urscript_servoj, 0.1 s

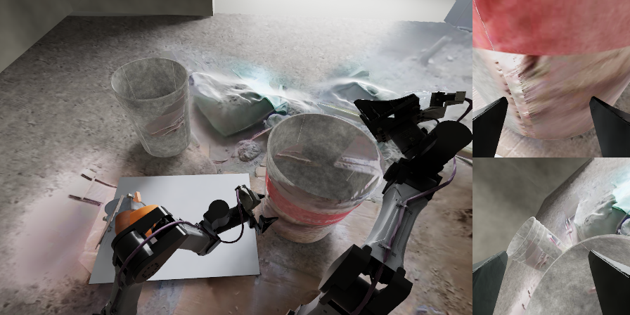R joints -38 100 99 16 -57 62, 452 -376 456, 92 35 15, 34 -58 -74, 87. L joints -42 119 51 71 21 -2, 348 -172 115, 45 -89 5, -89 -45 1, 87. Camera -45 -58 849, 63 0 -77, 4 -100 3
servoj([-0.6548, 1.7392, 1.7364, 0.2811, -1.0014, 1.0891]) # right
rq_move(1) # right
servoj([-0.7399, 2.0746, 0.8862, 1.2389, 0.3631, -0.0284]) # left
rq_move(0) # left

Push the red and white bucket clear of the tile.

rq_move(0) # right
servoj([-0.7640, 2.0914, 0.9547, 1.2155, 0.3466, -0.0206]) # left
